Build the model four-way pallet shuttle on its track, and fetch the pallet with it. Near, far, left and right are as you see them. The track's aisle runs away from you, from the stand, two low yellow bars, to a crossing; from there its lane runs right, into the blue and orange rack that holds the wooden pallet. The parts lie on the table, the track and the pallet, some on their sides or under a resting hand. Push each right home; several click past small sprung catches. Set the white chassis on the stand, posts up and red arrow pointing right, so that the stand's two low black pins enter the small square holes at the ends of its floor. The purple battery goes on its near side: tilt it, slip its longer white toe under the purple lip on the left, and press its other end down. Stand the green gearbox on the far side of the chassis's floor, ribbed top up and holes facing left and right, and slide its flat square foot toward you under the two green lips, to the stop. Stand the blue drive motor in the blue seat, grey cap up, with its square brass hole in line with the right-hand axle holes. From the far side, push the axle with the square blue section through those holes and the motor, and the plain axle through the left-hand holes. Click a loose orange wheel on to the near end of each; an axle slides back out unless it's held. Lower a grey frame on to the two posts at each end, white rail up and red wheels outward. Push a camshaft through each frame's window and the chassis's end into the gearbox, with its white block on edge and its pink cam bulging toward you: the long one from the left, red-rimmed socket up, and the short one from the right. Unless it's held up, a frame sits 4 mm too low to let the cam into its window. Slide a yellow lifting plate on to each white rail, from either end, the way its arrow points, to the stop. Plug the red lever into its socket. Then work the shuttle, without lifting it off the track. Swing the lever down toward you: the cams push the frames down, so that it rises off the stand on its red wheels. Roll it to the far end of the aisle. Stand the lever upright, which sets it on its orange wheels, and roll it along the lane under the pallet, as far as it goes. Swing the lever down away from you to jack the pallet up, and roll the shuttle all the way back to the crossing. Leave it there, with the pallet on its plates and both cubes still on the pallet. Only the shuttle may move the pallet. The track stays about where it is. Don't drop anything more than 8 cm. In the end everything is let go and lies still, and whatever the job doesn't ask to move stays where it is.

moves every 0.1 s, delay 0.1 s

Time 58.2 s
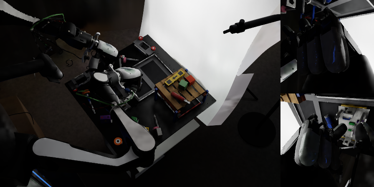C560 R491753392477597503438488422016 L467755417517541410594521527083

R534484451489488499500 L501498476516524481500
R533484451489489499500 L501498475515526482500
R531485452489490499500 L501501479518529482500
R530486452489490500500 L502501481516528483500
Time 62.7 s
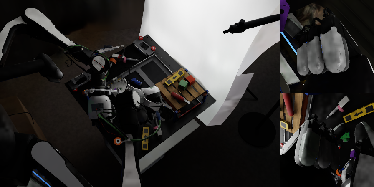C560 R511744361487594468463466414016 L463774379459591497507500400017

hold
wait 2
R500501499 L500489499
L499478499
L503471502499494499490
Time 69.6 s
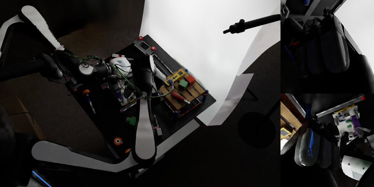C560 R499746392432573504437444447087 L484765412531585457581500559025

L496505497
L496504499
L498502499
L498502499
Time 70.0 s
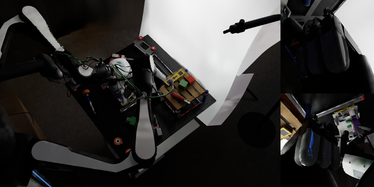C560 R499746392432573504437444447087 L483766412532585458581499559025

L498502499
L498502499
L498502499
L499502500
L499502500
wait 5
R498506497501496494471 L499490501
R495511493501491488471 L500480503
R491516489501485482481 L495470510503504503500
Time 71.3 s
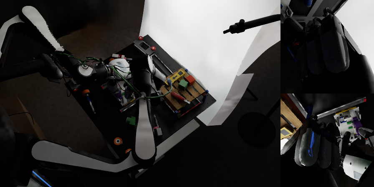C560 R499748391437578501435449444071 L481765410527586456581504558025

R489519487501482479492 L491463518506508505500
R489521485501480477500 L479466528508512509500
R488521484501479476500 L468472535511515512500
R488521484501478475500 L463475540511516513500
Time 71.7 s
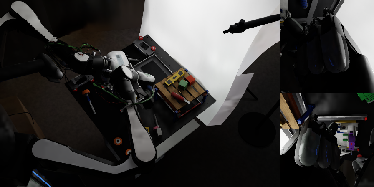C560 R495756387465593490438469428063 L473755419504594466591510541025

R487521485501478475500 L461476541511516514500
R487521485500479476500 L461477541511516514500
R487520485500479476500 L461478539512515515500
R485520487501478476500 L467482532509512512500
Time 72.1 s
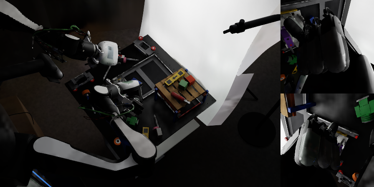C560 R492763382497599486450486414063 L458748433477596485594526521025

R484521488501478477500 L474485525506509508500
R484517490501482482500 L486491514503504503500
R485514492501485486500 L496495506
R489507497501491493500 L501496503
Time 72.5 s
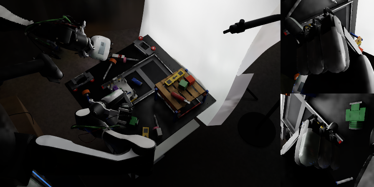C560 R488771377530595491473499404063 L449745441464593496592536512025

R494503499501497498500 L502496502
R497499501 L503496502
R499498502 L503496502
R498499501 L502497502
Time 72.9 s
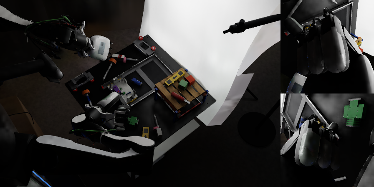C560 R486772376533594492475500403063 L449745441464593495593536512025

R499499501 L501498502
hold
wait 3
R509499502498500492492
R518497503496501484492
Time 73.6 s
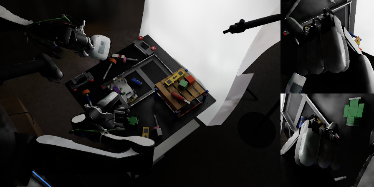C560 R487771377536593491476500403062 L450744441465594496593535512025

R520502504496502481494
R518507503496502482500
R508515503497501490500
R500518502499500497500
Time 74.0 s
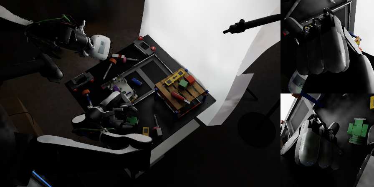C560 R495772378556582486474501403057 L450744441465594496593535512025

R498516502
R499513501
R500508501
R500508500
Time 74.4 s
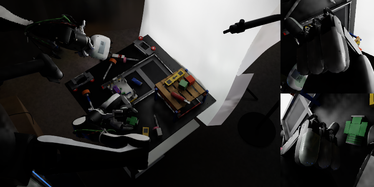C560 R494777378556582486474501403057 L450744441465594496593535512025

R500508500
R500509499
R500508500
R500506500499500500460
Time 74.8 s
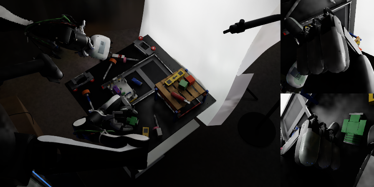C560 R494779378556582486474501403057 L450744441465594496593535512025

R500505500499500500460
R500503499499500500470
R500503499500500500479
R500502499500500500479
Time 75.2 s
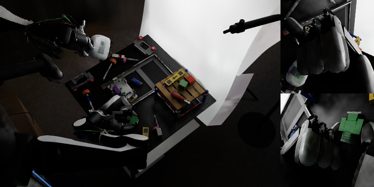C560 R494780378556581486474501403036 L450744441465594496593535512025

R500503499499500500479
R500503499
R500502499
R500502499
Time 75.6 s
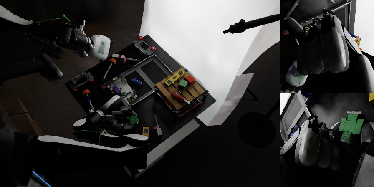C560 R494780378557581486475501403036 L450744441465594496593535512025

R500502499
R500502499
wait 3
R500492500500500502490
R500483500499499502490
R501478500497497508490
R504474501496495513490
R507477499497494520490
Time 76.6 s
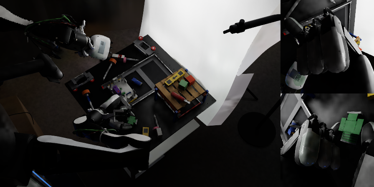C560 R491777378545587483480491402036 L450744441465594496593535512025

R510482495497496525490
R513486492499500527490
R515487493502503528490
R515487494505505528490
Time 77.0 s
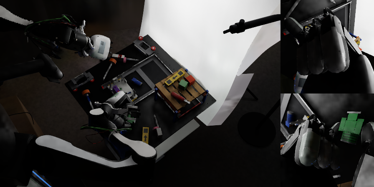C560 R490774377508598481491482402036 L450744441465594496593535512025

R513489495506506529490
R513490494507508528490
R511492494509509529490
R510492495510508529490
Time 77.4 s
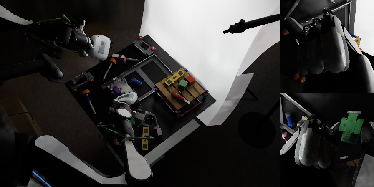C560 R490772376463593492489487402036 L450744441465594496593535512025

R511494494510506526490
R508494496512508527490
R503495498512509530490
R504500498511507523490
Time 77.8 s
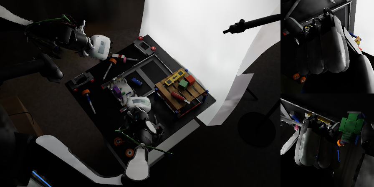C560 R492770374430571509483496402036 L450744441465594496593535512025

R506505498509505515490
R501510499505502509490
R498512501503500504490
R497508501
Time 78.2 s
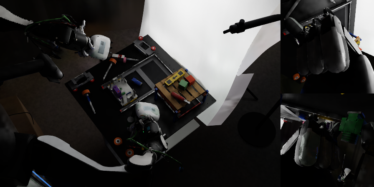C560 R494773373421559518478501402036 L450744441465594496593535512025

R496503501
R498500501
hold
hold
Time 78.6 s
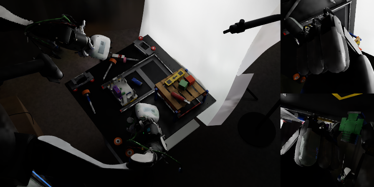C560 R493774373421558518478501402036 L450744441465594496593535512025

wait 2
R499503500501500499490
R500505501503501499490
R498505500
R497507499502501501490
R499507500503501500490
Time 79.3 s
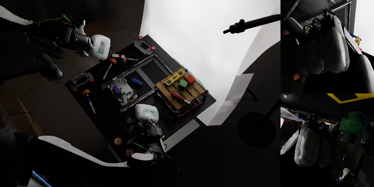C560 R493776373422559521478505403036 L450744441465594496593535512025

R500506500
R499504500
R499503499
R499503499
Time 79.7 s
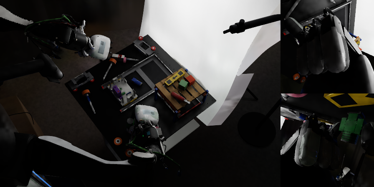C560 R493777374422558523477508403036 L450744441465594496593535512025

R500502499
R500502498
R500503498
R499502499
R499502499
R500502499
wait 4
R500501499500500500520
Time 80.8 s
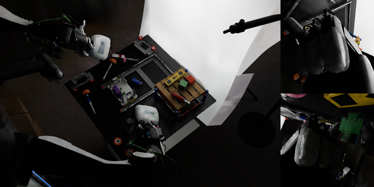C560 R493777374422557523477508403036 L450744441465594496593535512025

R500501499500500500520
R500501499500500500515
R500497502501500501509
R501496503502500500507
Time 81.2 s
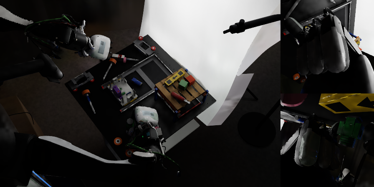C560 R493778373422558522477505403042 L450744441465594496593535512025

R501497502501500500506
R500497501501500500505
R500498501501500500505
R500499501500500500505
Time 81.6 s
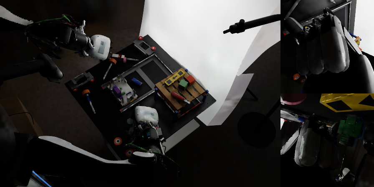C560 R493778373422558522477507403043 L450744441465594496593535512025

R500499500500500500505
R500499500500500500505
R500500500500500500505
R500500500500500500505
R500500500500500500505
R498490501500500500505
R496480501500499501505
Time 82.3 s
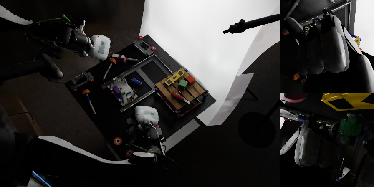C560 R493777373422558522477506403043 L450744441465594496593535512025

R496472500498497498519
R498471499495494495519
R501477497490494489516
R504486496488494482510
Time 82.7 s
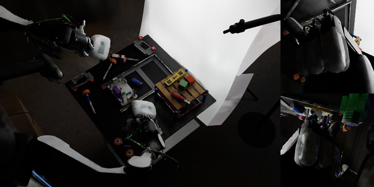C560 R490767373422561513483499401055 L450744441465594496593535512025

R506491495489497477508
R507492496491500473506
R505494495495504472505
R506496494499504470505
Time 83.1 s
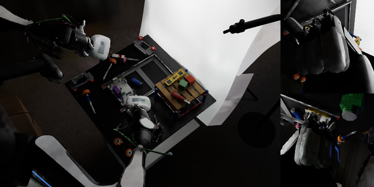C560 R491765372441581503483491402058 L450744441465594496593535512025

R498495494502506479505
R498495498507502481505
R501496499506499485500
R501496500505498490500
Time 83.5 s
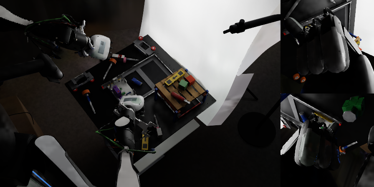C560 R491763370462592508473498404059 L450744441465594496593535512025

R500498500502497494500
hold
hold
hold
